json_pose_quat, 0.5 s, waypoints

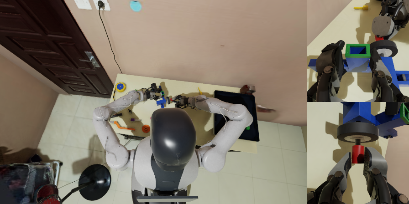R 458 -107 93, 28 81 -51, 69 20 70, 20. L 499 -13 132, 24 -94 -24, -97 -25 1, 39. Camera 26 56 1227, 34 1 -94, -1 -100 -1
{"right": {"position": [0.458, -0.107, 0.093], "rotation": [0.073, -0.403, -0.770, -0.490], "gripper": 0.020}, "left": {"position": [0.499, -0.013, 0.132], "rotation": [0.381, 0.623, -0.480, 0.485], "gripper": 0.039}}

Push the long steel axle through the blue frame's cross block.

{"right": {"position": [0.458, -0.106, 0.094], "rotation": [0.074, -0.404, -0.765, -0.495], "gripper": 0.000}, "left": {"position": [0.504, -0.031, 0.132], "rotation": [0.380, 0.624, -0.480, 0.485], "gripper": 0.000}}
